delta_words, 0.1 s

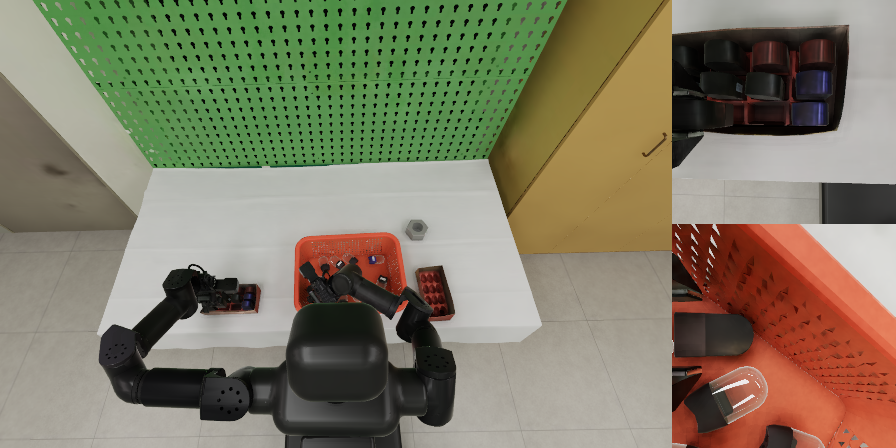R -115 1355 498, -24 93 29, 78 0 63, 47. L -493 1273 447, 3 100 1, 1 1 -100, 22. Camera 1403, -2 85 53, 100 2 0

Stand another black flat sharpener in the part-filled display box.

R down 7 away 3 tipaway 0 close 1 L right 1 down 7 tipaway 0 close 22
